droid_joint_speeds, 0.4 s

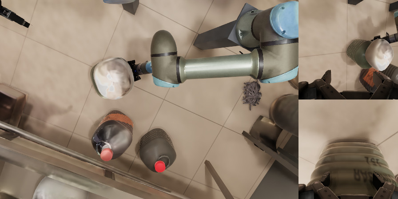R joints 211 21 73 -219 -84 -9, -445 117 161, -38 42 -82, -73 -68 0, 87. L joints 206 -59 114 -129 -71 -65, -402 621 637, -18 -41 -89, 1 -91 42, 87. Camera -314 85 1531, -18 -14 -97, 43 -90 5

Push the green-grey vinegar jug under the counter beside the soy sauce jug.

[0.00, 0.14, -0.14, -0.04, 0.01, 0.01, 0.00, 0.00, 0.00, 0.00, 0.00, 0.00, 0.00, 0.01]
